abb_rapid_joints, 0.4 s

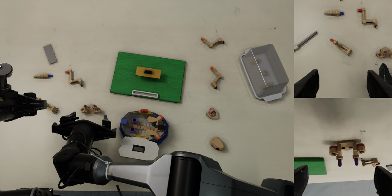R joints 81 137 -106 -49 64 -70, 224 165 66, 67 0 -74, 8 99 8, 83. L joints 5 60 -44 -4 56 5, 230 305 192, 39 0 -92, 4 -100 2, 58. Camera 7 -7 865, 33 1 -94, 0 -100 -1
T_ROB_R: MoveAbsJ [81.1,136.6,-106.1,-49.5,63.6,-70.4], vmax, fine, tool0;
T_ROB_R: g_MoveTo 82.9;
T_ROB_L: MoveAbsJ [5.3,60.0,-44.3,-3.9,55.7,5.2], vmax, fine, tool0;
T_ROB_L: g_MoveTo 58.4;

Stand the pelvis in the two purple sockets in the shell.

T_ROB_R: MoveAbsJ [82.1,139.2,-107.4,-52.7,63.2,-73.9], vmax, fine, tool0;
T_ROB_R: g_MoveTo 83.8;
T_ROB_L: MoveAbsJ [5.3,60.0,-44.3,-3.8,55.6,5.2], vmax, fine, tool0;
T_ROB_L: g_MoveTo 60.0;
